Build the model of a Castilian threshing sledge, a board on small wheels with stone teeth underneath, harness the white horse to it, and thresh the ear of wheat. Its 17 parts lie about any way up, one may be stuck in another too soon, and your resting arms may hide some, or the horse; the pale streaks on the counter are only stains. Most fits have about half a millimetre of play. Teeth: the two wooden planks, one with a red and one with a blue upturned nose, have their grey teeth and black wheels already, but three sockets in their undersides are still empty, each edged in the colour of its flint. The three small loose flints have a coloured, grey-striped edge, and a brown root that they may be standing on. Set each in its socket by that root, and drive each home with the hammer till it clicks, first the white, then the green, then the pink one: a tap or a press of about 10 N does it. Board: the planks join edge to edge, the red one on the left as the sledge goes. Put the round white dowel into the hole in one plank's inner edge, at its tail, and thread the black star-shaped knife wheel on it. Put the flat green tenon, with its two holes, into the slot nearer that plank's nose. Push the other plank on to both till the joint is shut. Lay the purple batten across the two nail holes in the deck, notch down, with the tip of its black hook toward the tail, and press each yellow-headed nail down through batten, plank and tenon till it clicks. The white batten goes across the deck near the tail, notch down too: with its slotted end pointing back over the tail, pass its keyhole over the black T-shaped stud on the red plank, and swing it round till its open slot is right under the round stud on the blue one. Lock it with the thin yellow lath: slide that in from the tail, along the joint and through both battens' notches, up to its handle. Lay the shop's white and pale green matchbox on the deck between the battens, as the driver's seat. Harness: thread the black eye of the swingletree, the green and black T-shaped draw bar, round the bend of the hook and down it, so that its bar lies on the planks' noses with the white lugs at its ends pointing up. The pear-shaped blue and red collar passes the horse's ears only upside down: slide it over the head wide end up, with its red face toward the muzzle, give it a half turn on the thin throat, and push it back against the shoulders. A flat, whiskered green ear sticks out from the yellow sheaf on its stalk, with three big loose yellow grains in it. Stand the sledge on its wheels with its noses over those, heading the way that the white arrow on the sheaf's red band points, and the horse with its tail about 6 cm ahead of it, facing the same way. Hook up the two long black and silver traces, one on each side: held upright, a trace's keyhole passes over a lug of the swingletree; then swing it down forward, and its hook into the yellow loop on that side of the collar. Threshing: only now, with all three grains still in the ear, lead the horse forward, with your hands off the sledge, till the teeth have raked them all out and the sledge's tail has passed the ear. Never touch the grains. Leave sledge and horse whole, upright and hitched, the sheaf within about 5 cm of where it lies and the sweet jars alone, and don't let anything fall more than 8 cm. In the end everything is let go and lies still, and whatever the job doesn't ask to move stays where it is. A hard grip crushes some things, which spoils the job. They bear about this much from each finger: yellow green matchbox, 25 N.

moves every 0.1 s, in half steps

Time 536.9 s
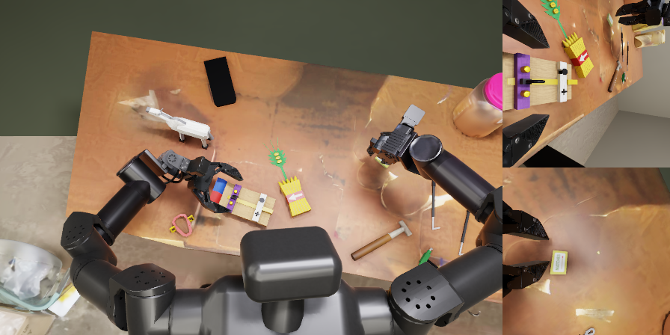C571 R609814368511598518579503438035e633712287 L496809332581550471466500406099e411743281

R552504488498518498500e508498487
R511504496
hold
hold
hold
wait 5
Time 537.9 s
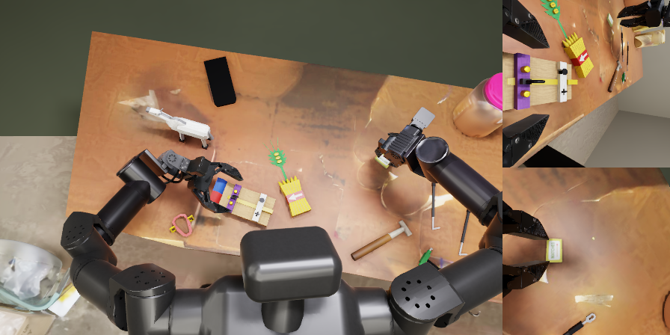C571 R613814367512598517576502435035e634712285 L496809332581550471466500406099e411743281

R502510502500500498540
R503520505501500496540
R501524504501498496531
R501522504502498498513
R502514502
